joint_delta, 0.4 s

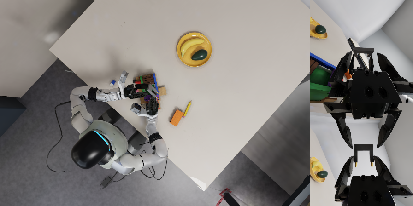R joints -49 -36 86 -2 -22 27 -66, 321 3 206, 59 53 61, -48 -37 79, 56. L joints -15 49 -34 -32 -100 -11 6, 315 37 222, 76 -61 22, -50 -34 79, 69. Camera 266 -65 1327, 3 3 -100, 71 -70 0

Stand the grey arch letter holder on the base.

R500500500500500500500459 L468476493526505508516499
